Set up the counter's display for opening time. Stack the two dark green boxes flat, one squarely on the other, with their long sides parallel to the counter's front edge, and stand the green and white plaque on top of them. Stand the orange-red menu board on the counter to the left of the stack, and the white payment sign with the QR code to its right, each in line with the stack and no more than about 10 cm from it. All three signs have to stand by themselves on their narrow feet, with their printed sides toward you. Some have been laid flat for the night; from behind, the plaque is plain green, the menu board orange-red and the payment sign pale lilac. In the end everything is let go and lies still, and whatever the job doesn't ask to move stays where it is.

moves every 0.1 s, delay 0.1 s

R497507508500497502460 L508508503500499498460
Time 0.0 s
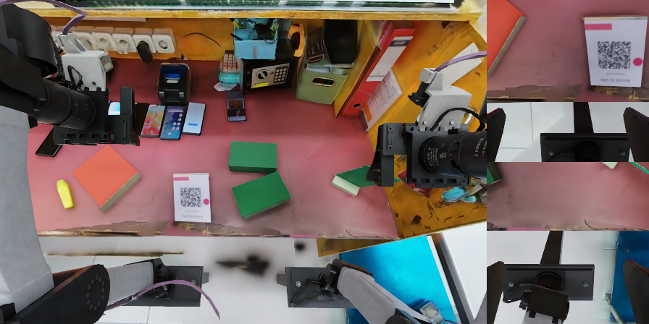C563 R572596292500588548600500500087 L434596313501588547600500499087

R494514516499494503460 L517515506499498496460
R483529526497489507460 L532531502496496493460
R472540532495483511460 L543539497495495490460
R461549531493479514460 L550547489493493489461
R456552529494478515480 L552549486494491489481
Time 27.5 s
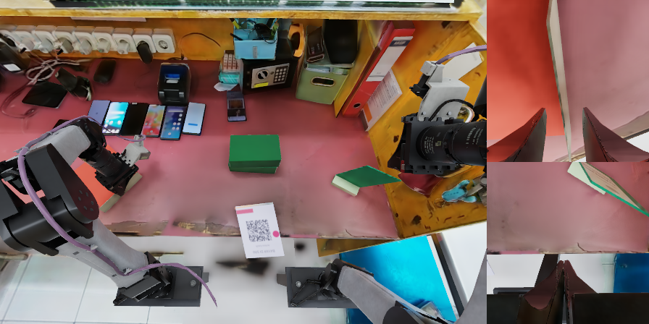C563 R576599300501585553600500498000 L402668310507600495577491437026

L502501499
L502501500
L502501500
L502501499
R500500500500500500540 L502501499500500499474
R500500500500500500540 L502501499500500499474
R500500500500500500540 L503502499499500499489
R500500500500500500516 L502502500500500499495
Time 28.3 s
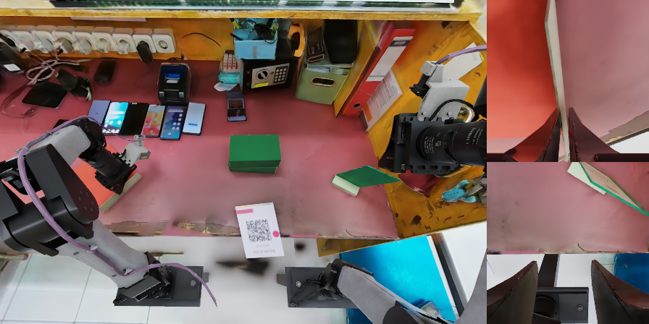C563 R576599300501585553600500498042 L402668310507600495577491437006

R500500500500500500510 L502502500500500499495
L502502500500501499495
L502502500
L502502500
L502502500
R498503506501496498500 L502489500
R495505512502492497500 L502476501500500499495
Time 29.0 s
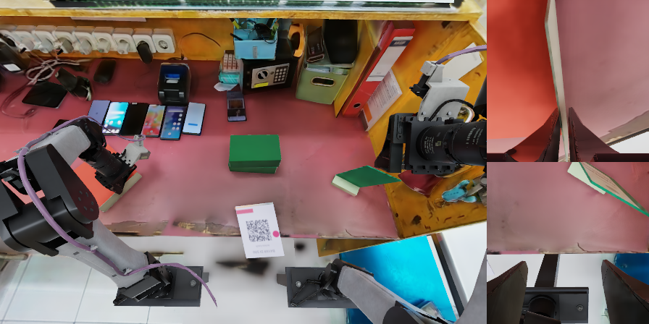C563 R576599301501585553600500498054 L402668310507600495577491437006

R483512522505481496500 L505464505500494499495
R470522529505471495500 L505454513503488501495
R455528525505464495500 L507459523506479504495
R446528519505460496500 L511468525506472505495
R441527512507459496500 L517475524504466504495
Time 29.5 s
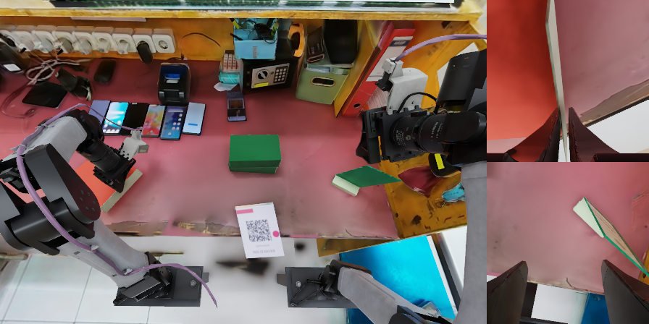C563 R568603312491579560596492526054 L407661310513599491584484447006

R439525508508459496500 L520480523502463503495
R438526504509459496500 L521483524501461502495
R438526503510459496500 L522486523499460502495
R439528501512460496500 L521484522499461502495
R439528500513461495500 L520481522499463502495
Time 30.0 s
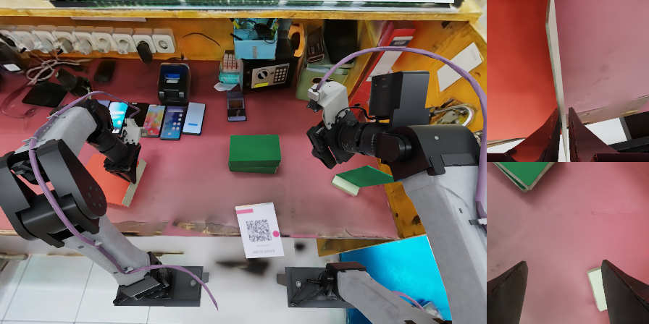C563 R545612319464572559570480568054 L417659316516599494598484488006

R440527498515462494500 L519479523499464502495
R440526497517462494500 L518479523499464502495
R441528493518463494500 L519480524498464502495
R442529489518464493500 L520481525498463501495
R443531485519465493500 L522483527498462500495
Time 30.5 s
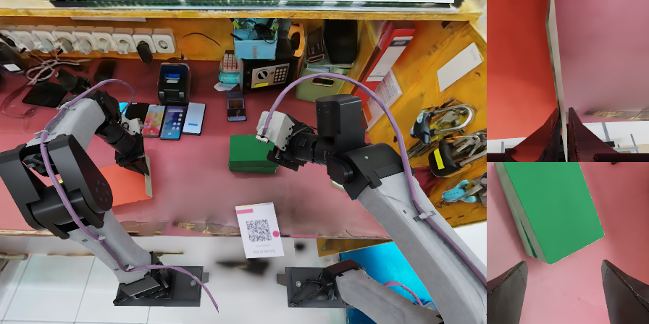C563 R520620323440560554530455584054 L426656321519598495594483530006

R443532482520466493500 L523483527497461499495
R446534479521467493500 L523483526496463499495
R448533476522468493500 L522483526496464499495
R452532473524469493500 L521483524495466498495
R454531471525470493500 L520482522495468498495
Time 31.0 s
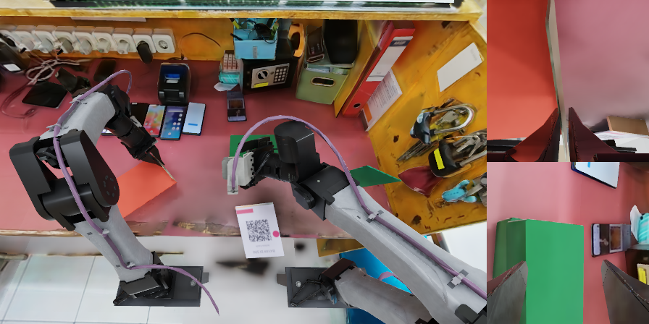C563 R497627320423547543494428569054 L437654328525597495571485568006

R456530467527471493500 L520481522494469498495
R458529464528472493500 L520481522494470498495
R462528461528474494500 L520481522493470498495
R465527460528475495500 L521481522492469498495
R471526467521481495500 L520482523492469498495
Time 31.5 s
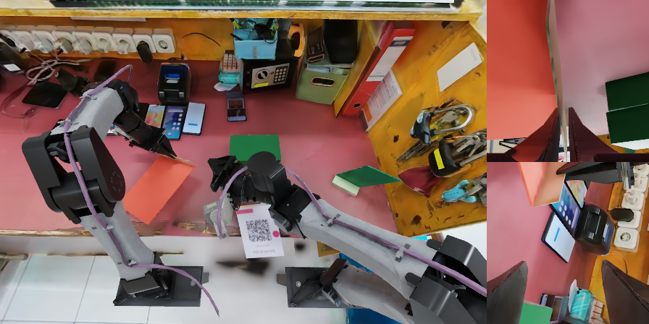C563 R477632310411534530474408528054 L446652333531595493542493591006

R475525474515486495500 L519482523492469499495
R486519483508492496500 L511484518495478500495
R495516488503496496500 L505485513498486501495
R501513492501499497500 L499486510501493502495
R501512493500499497500 L498487508502496502495
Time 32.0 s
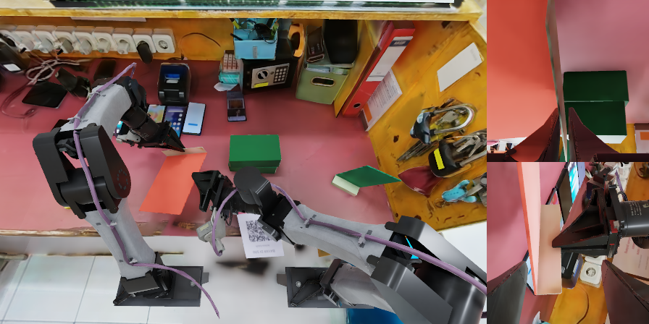C563 R469636304408532522469405509054 L452651338535593492515503599006

R502512493500499497500 L498487508502498502495
R502513493500499497500 L498487507503498502495
R502512494 L498490506503499502495
R501507497 L499494502
R501502499 L499494502
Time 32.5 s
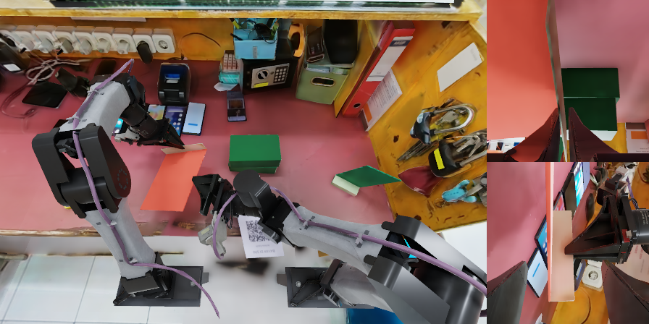C563 R469638303408534521467406508054 L452649339535593493512502599006

L499495501
L498496500
L498497500
L499498499
L499498499
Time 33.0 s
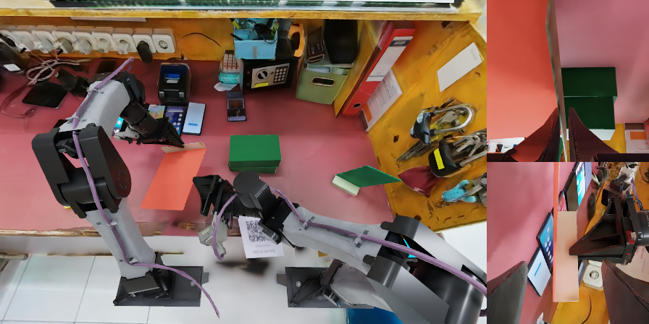C563 R469639303409535521466406508054 L452648340534594494512502599006

L500498500
L500498500
L500497500
L500498500
L500498500
L500498500
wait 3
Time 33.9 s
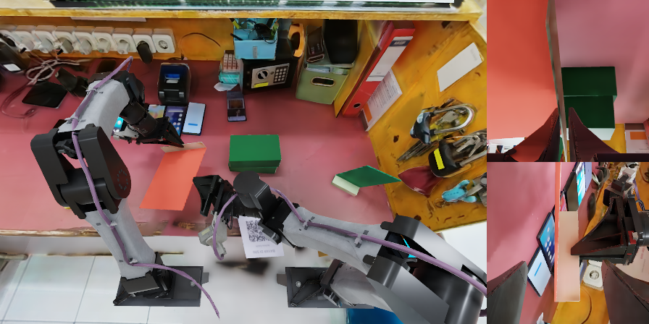C563 R469639303409535521466406508054 L452648340534594494512501599006

hold
R488504502500501500495
R476509504500501500495
R469514507
R467509512499503501500
R471501514500504503500
R475500512499503502500
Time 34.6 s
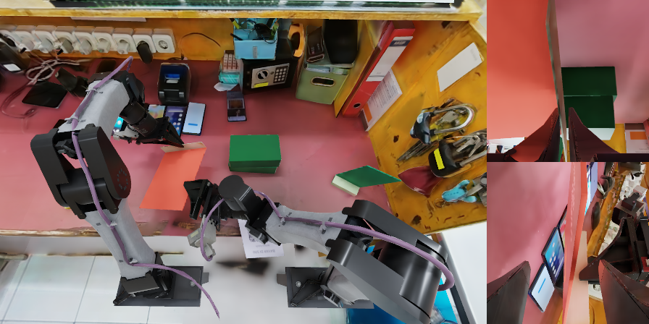C563 R461645302409536520465407508050 L452648340534594494512501599006

R484498510499503501500
R489494509499502502500
R493493507
R493494507
R493494507
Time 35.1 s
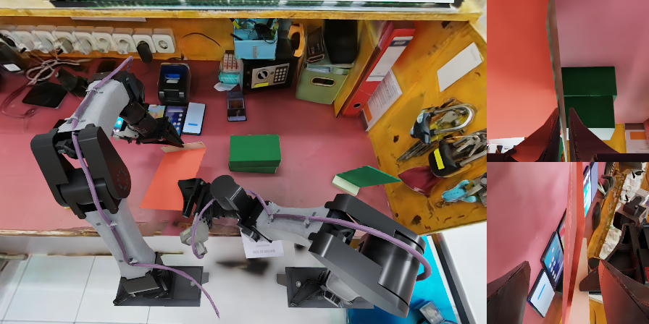C563 R457646304409536521465407509050 L452648340534594494512501599006

R493494506
R495495505
R498498503
hold
hold
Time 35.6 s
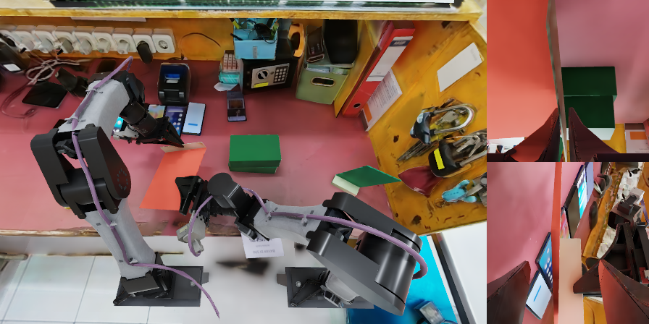C563 R456644305408534522467406509050 L452648340534594495512501599006

R500500501500501500460
R500500501500500500460
R500500500500500500467
R500499500501500500488
R500499501501500500490
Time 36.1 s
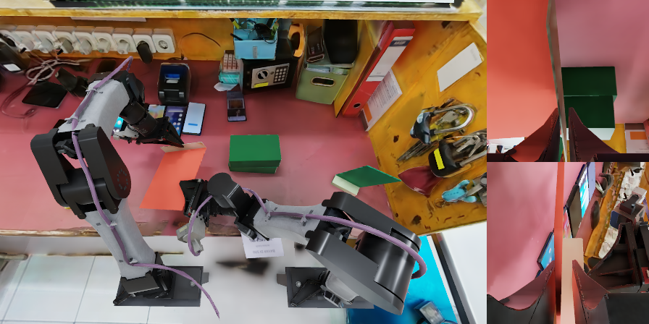C563 R456645305409534522467406510011 L452648340534594495512501599006

R500499500501500500490
R500499500501500500490
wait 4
L500500499500500500530
L500500499500500500530
L500500499500500500521
hold
hold
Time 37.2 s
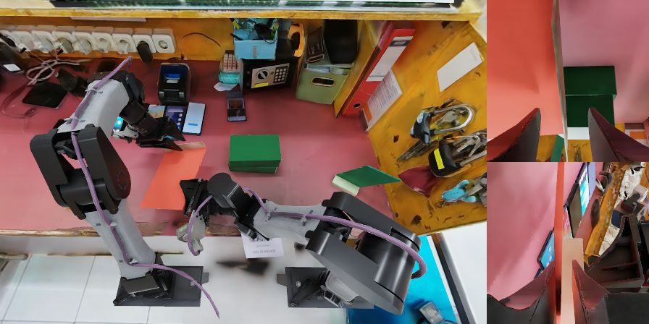C563 R456645305409535522467406510011 L452648340534594495512501599034

hold
L496491500
L492480501
L487466504
L482458510504500500500
R499497505494501503490 L476465509507500501500
R498495511487501505490 L474476508510501502500
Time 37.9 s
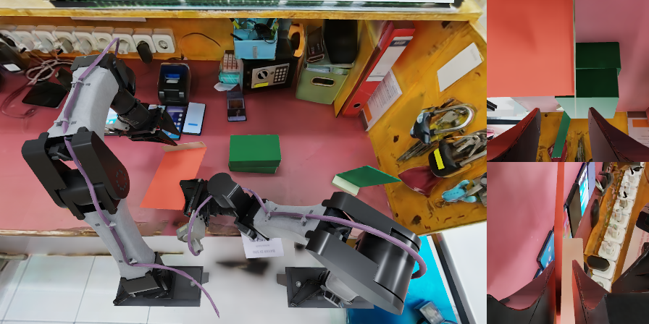C563 R456645305409535522467406510011 L450635339534594495513501599034

R498490516479501509490 L466495495511512504500
R499486519473499512490 L458502485513523506500
R502486517470498512490 L452505476515531509500
R503488512468495511490 L450508472515535511500
R505488508467494511490 L451500472516536514500
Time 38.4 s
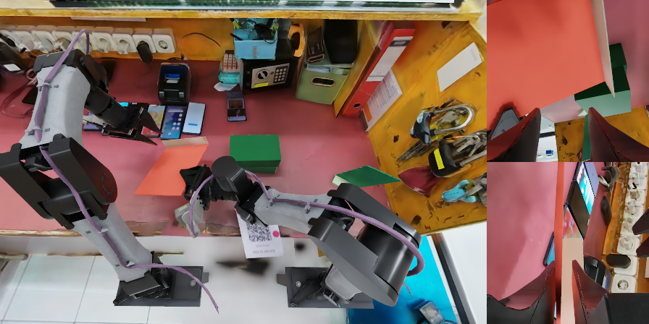C563 R456640313406528518478408532011 L436632335531595504531486594034

R506486508466495510490 L452491473518536516500
R506485509463496510490 L453481474520535518500
R505484511462497510490 L454475473520534519500
R501485516460500511490 L456482471517534519500
R498487519458501510490 L458491470513535519500
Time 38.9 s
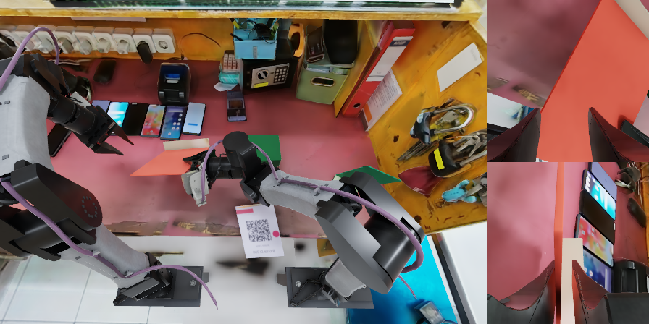C563 R458634319402519509491424565011 L420625325517596520568474568034

R501487524457502509490 L466498471510534518500
R506485529456501507490 L472499474509533517500
R516483532456500506490 L478496477509531516500
R522483532455499505490 L482492479510530516500
R526493526458497504490 L483491481510530516500
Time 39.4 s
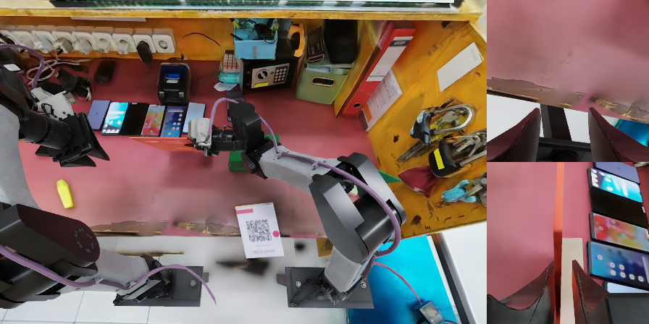C563 R460628333401512508503463593011 L410621314507594532593482533034

R526502521460496503490 L484491482510530517500
R518516509470495502490 L485495488507524514500
R511523500480495501490 L488499492504519511500
R505517494488495501490 L490502498502512506500
R504509494492496500490 L493504500500507502500
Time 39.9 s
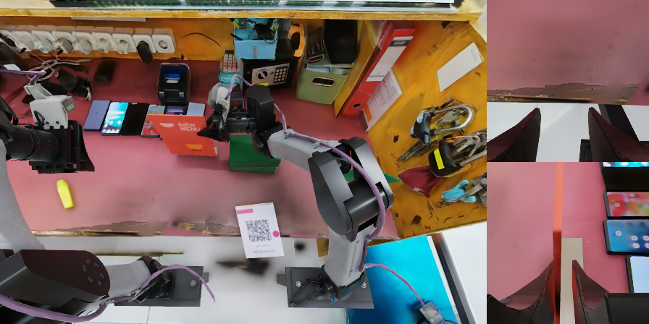C563 R467630342401509505505497600011 L406618307501591541600498503034

R505505495494497500490 L494503502500503501500
R505505496495498500490 L495503502
R505505497495498500490 L495503502
R505505497495498500490 L495503502
R505505498496499500490 L496503502
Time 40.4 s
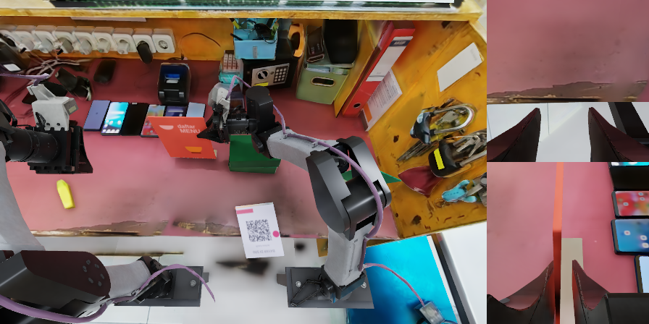C563 R467631341400509502502500600011 L405618307501591542600500498034

R504505499 L497503502
R503505499 L498503502
R502505498 L499503502
R501505499 L499503501
R501504500
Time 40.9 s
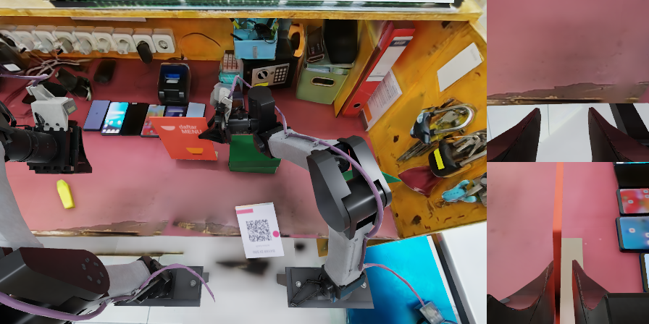C563 R468631340400509501502503600011 L404618307501591541600500498034

hold
hold
hold
hold
R500506500
R500512501500499501490
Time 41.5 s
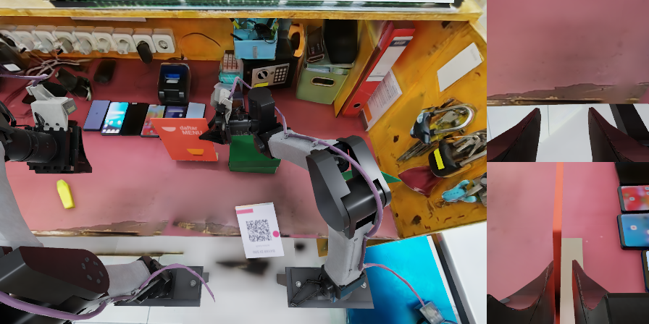C563 R468632340400509501502503600011 L404618308501591542600500498034

R501516501
R501518500
R501513499
R500508499
R500504499
